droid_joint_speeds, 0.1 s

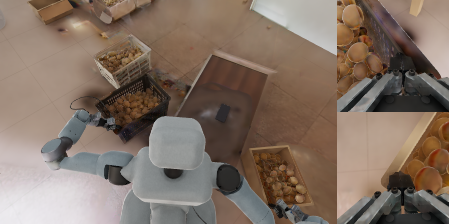R joints -130 43 70 56 20 40 -65, -35 -638 184, 37 35 -86, 70 -71 2, 0. L joints 35 -15 25 -69 -38 -21 67, 392 382 269, 13 -71 -69, -98 -18 0, 0. Camera -171 17 1520, 50 2 -86, 7 -100 1

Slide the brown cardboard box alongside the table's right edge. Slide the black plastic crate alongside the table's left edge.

[-0.03, 0.04, 0.01, 0.06, 0.00, -0.03, 0.02, 1.00, 0.00, -0.01, 0.00, 0.00, -0.01, 0.03, 0.02, 1.00]
